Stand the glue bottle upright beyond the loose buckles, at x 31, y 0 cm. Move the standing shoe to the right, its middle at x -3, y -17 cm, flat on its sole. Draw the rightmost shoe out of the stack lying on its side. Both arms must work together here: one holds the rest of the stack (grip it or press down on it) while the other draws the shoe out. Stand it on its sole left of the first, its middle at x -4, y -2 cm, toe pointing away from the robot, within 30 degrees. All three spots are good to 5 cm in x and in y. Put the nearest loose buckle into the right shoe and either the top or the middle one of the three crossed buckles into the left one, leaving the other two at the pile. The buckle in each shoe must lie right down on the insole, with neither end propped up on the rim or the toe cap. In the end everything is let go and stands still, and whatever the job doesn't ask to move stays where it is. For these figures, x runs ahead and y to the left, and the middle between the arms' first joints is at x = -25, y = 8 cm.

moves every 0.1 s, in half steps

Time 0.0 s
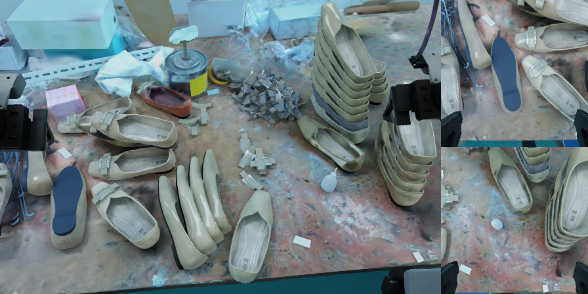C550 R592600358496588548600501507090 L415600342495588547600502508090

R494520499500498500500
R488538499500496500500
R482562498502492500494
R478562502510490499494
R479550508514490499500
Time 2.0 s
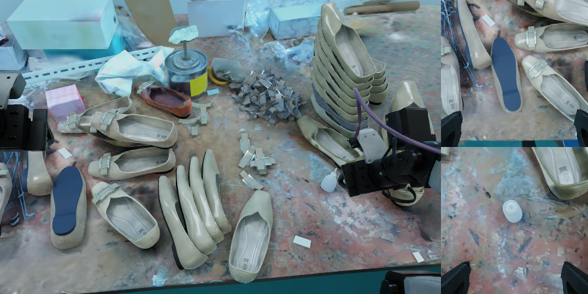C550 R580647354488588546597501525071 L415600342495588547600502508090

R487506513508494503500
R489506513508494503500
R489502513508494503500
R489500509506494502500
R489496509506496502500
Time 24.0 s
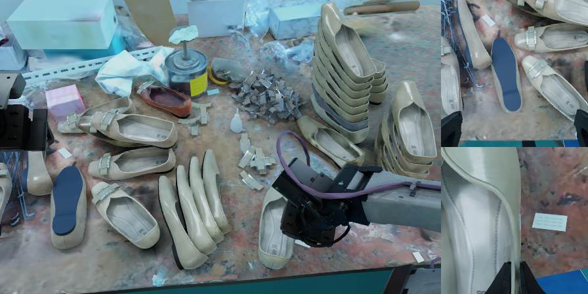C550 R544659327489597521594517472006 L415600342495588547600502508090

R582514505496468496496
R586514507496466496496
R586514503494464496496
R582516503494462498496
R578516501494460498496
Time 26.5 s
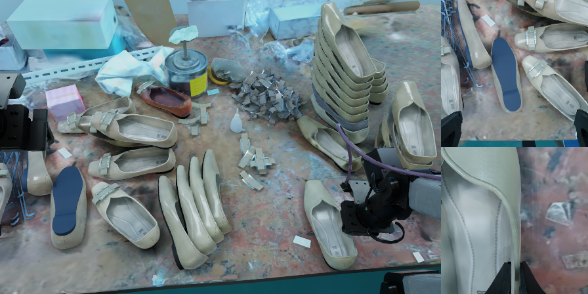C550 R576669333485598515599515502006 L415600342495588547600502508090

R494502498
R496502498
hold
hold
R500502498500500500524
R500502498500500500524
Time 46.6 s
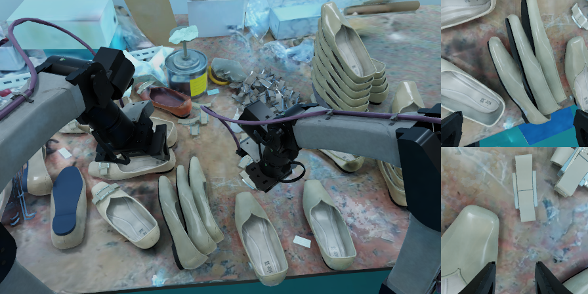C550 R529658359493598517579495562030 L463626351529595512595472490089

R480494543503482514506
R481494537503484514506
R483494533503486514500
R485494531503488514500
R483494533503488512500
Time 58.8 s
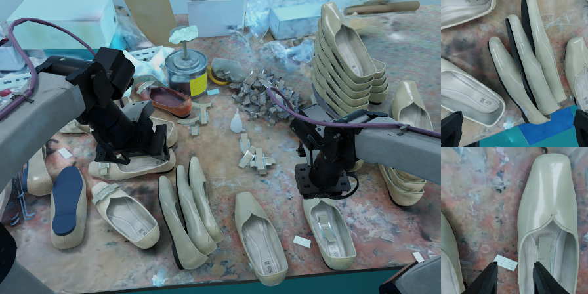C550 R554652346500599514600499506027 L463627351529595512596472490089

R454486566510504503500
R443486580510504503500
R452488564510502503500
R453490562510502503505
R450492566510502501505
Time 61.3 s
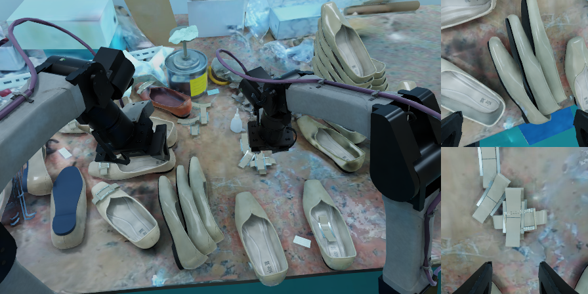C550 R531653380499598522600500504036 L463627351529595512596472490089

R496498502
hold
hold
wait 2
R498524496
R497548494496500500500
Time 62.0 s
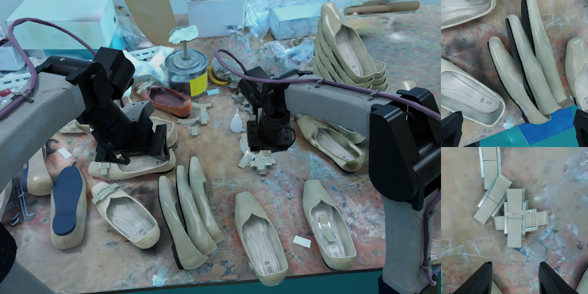C550 R531653380500597523600500503036 L463627351529595512596472490089

R497576492492502499500
R497596488490502499500
R497592494492502501500
R494578501
R492546505
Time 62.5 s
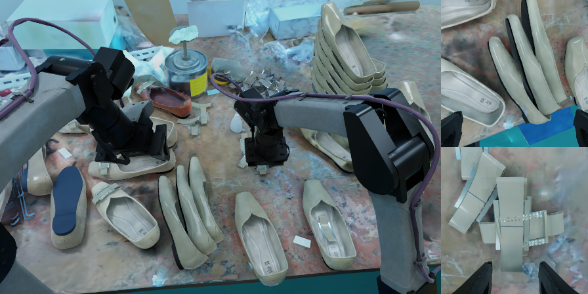C550 R531668379503598518600497502036 L463627351529595512596472490089

R492526503501500506500
R496512500
R498510498
R499510494498500504495
R501510492498500504495
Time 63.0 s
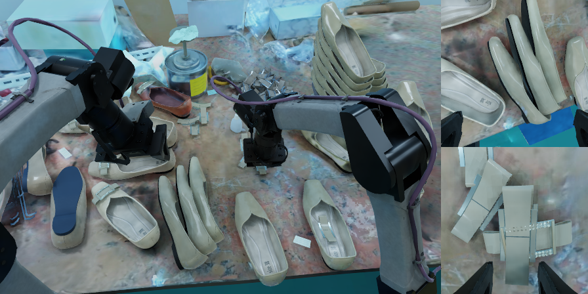C550 R530669380501598519600498502033 L463627351529595512596472490089

R501510492498500502494
R501506494498500502494
R500500500500500502494
R500498502500500502494
R500498500500500500494
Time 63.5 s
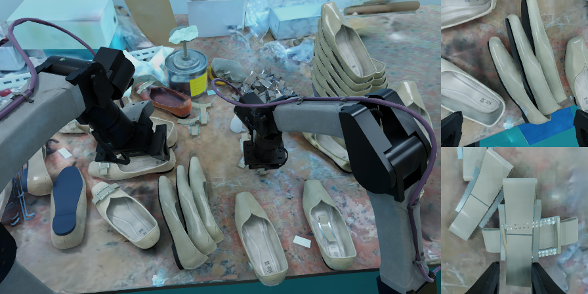C550 R530671379500598518600499502023 L463627351529595512596472490089

R500498500500500500494
R500498500500500500494
R502498500500500500494
R502498500500500500494
R500498500500500500494
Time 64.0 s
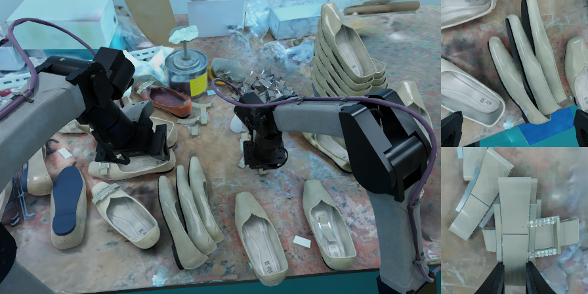C550 R530671379500598518600499502015 L463627351529595512596472490089

R500498498500498500495
R500498500500498500495
R500498500500500500495
R500474500500500500507
R500452500
R500430500
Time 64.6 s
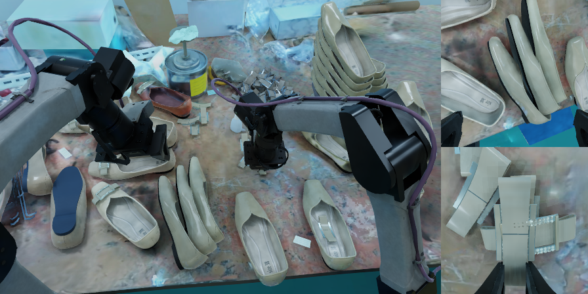C550 R530670378501599516600498502015 L463627351529595512596472490089

R498412504
R496422506
R498440506
R500462502
R500472502
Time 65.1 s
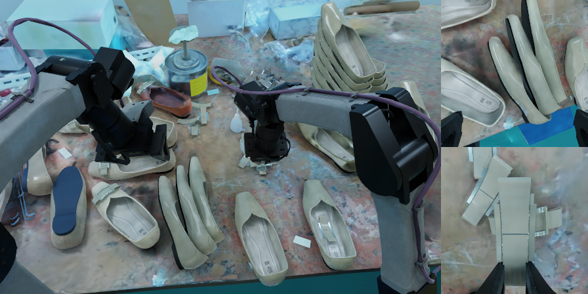C550 R530663378501599516600498502015 L463627351529595512596472490089

R498472504
R495472508
R495474508506500502500
R495476508506500502500
R498486504
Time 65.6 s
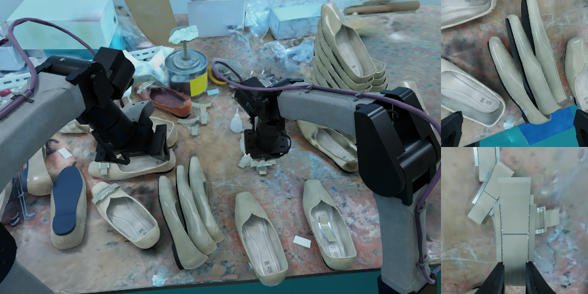C550 R530659379500598518600499502015 L463627351529595512596472490089

R500496502
hold
R502504500
R502504502
R502504502
R502504500
R500504500
R500504500
R502504502
R502504502
R502504500
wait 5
R498500480498498500500
R497496460498494500500
R498492432498492500500
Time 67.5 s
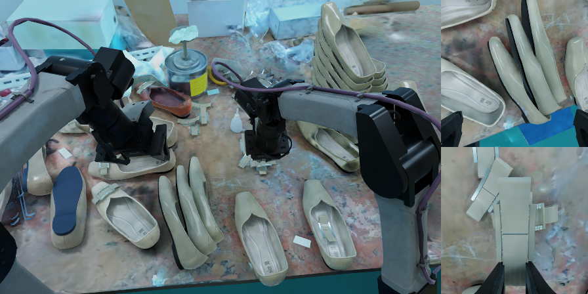C550 R530660376501599517600498503015 L463627351529595512596472490089

R493482411498490500500
R489472419502492502500
R488474423502494504500
R495484417500496502500
R497492411498496502500
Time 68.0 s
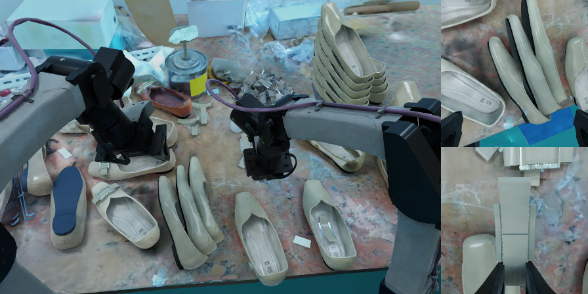C550 R529657359500599516599498511015 L463627351529595512596472490089

R496494407498494502500
R496494407498494502500
R496496409498494502500
R496500409498494502500
R498502407498494502500
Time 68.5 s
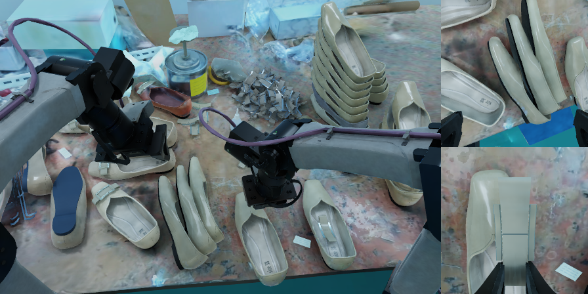C550 R527656341499599514598498519015 L463627351529595512596472490089

R498502407498496502500
R498506409496496502500
R499512412496496502500
R502514430
R505526442496500500500
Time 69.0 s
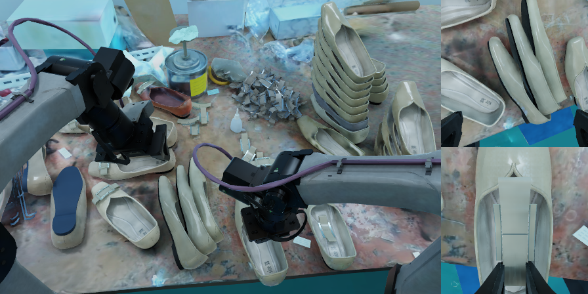C550 R526658324499599512597498525015 L463627351529595512596472490089

R502534454
R503530468
R502534480
R501534492
R503540492
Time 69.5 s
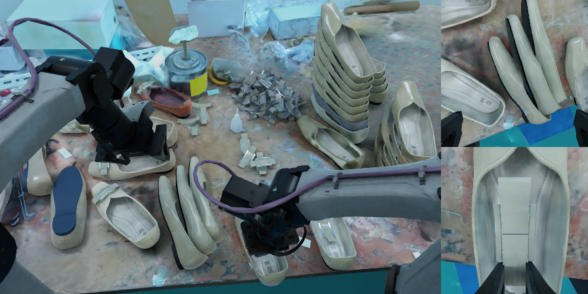C550 R526663320498599512597499524015 L463627351529595512596472490089

R505538490
R505536490
R505534490
R507534493
R507534491
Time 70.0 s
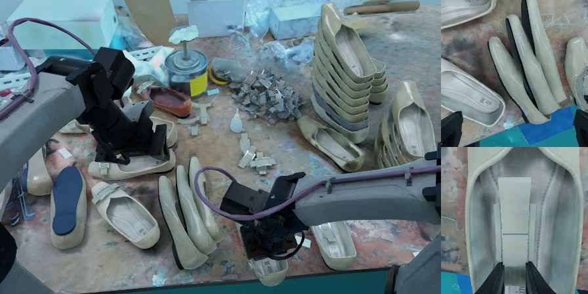C550 R525667320497599513597500524015 L463627351529595512596472490089

R509534491
R509530491
R509524491
R509518491
R509516491
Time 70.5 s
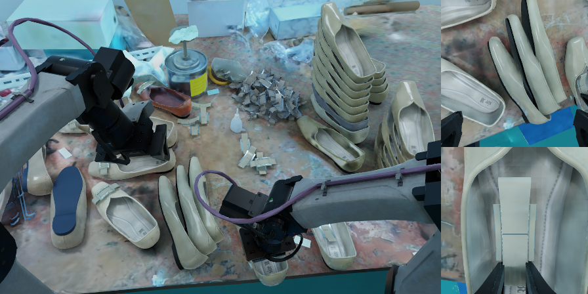C550 R525670320497599513597500524015 L463627351529595512596472490089

R511516489
R511514491
R507508493
R502504496
hold
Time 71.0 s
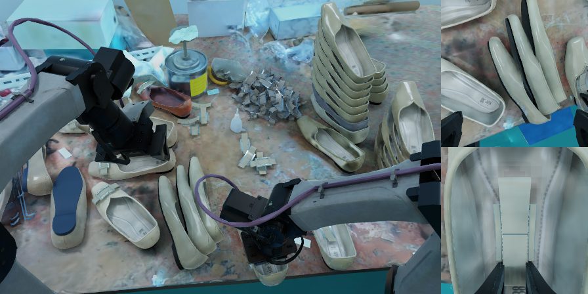C550 R526671319499599512597498524015 L463627351529595512596472490089

hold
hold
R500500498500500500514
R500500498500500500513
R500500500500500502507
hold
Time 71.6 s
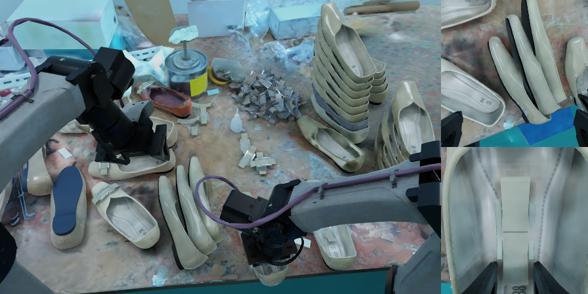C550 R526672319499599512597498524027 L463627351529595512596472490089

hold
hold
R500478498
R501458494
R507420493
R508388495
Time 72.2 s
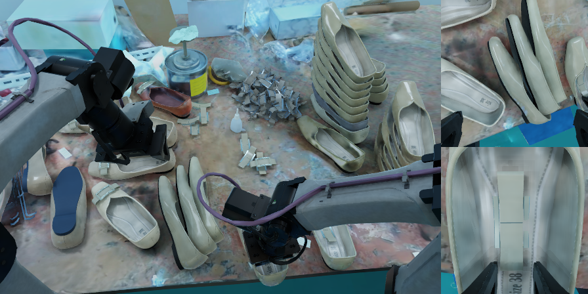C550 R527669318499599511597498524027 L463627351529595512596472490089

R537378509502506502508
R571390520502512498508
R608408529501516494511
R620418534501516492507
R612420533502512494510
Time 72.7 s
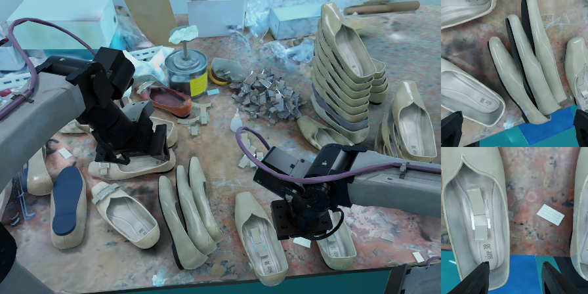C550 R539649323497599514599501513040 L463627351529595512596472490089

R602424533502508494507
R580434525502504496507
R563446517500500496500
R536464505500496496540
R516474501500494498540
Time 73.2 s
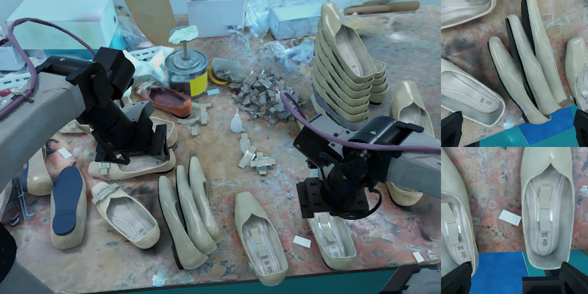C550 R554640329500599514600499505078 L463627351529595512596472490089

R506480499502494500521
R502480502
R500480504
R500480504
R500482504
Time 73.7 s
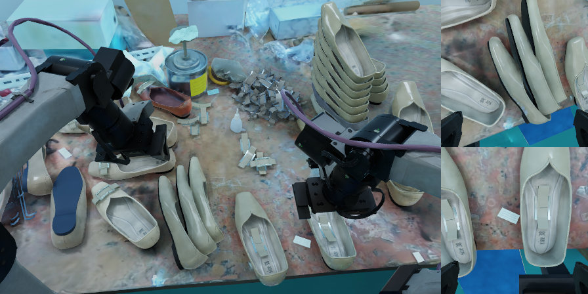C550 R555639328500599514600499507089 L463627351529595512596472490089

R500490502
hold
hold
hold
hold
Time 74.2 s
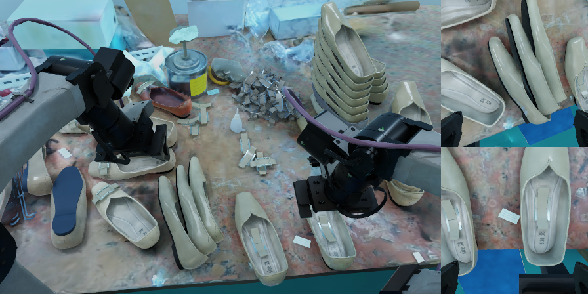C550 R555637329499599515600499507089 L463627351529595512596472490089

hold
hold
hold
hold
hold
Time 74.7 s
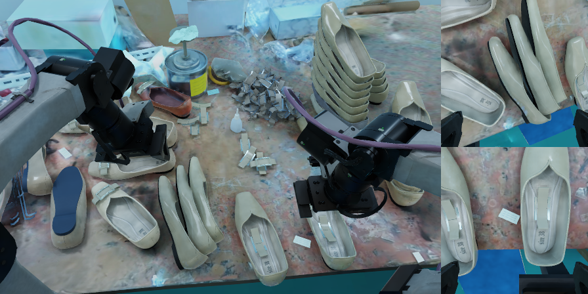C550 R555637329499599515600499507089 L463627351529595512596472490089

hold
hold
hold
hold
hold
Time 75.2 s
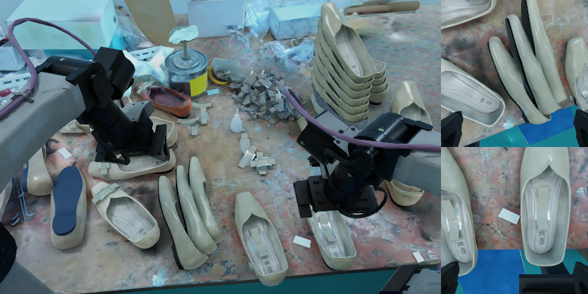C550 R555637329499599515600499507089 L463627351529595512596472490089

done
